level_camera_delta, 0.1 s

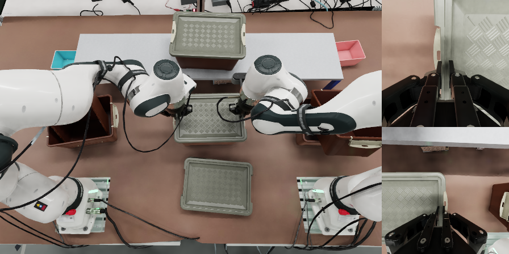R 190 876 352, 0 100 0, 100 0 1, 12. L -79 873 345, 0 100 0, 100 0 2, 12. Camera 1036, -2 95 32, 100 3 0

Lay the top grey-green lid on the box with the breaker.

R500500497500500500488 L498502496499501500488
